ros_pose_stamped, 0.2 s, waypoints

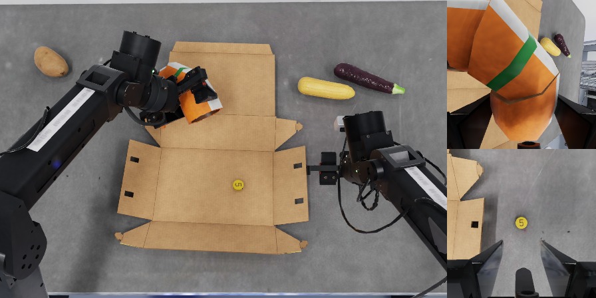R 338 -239 77, 41 1 -91, 2 -100 0, 46. L 435 46 161, 31 -62 -72, 8 -74 67, 70. Camera -15 -15 848, 46 2 -89, 2 -100 -1
right_pose: {position: {x: 0.3383, y: -0.2388, z: 0.0765}, orientation: {x: -0.978, y: -0.009, z: -0.208, w: 0.004}}
right_gripper: {position: 0.0460}
left_pose: {position: {x: 0.4348, y: 0.0455, z: 0.1612}, orientation: {x: 0.923, y: 0.093, z: 0.135, w: 0.348}}
left_gripper: {position: 0.0698}

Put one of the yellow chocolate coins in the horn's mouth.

right_pose: {position: {x: 0.3382, y: -0.2389, z: 0.0764}, orientation: {x: -0.978, y: -0.010, z: -0.208, w: 0.004}}
right_gripper: {position: 0.0457}
left_pose: {position: {x: 0.4308, y: 0.0498, z: 0.1581}, orientation: {x: 0.922, y: 0.184, z: 0.096, w: 0.326}}
left_gripper: {position: 0.0284}
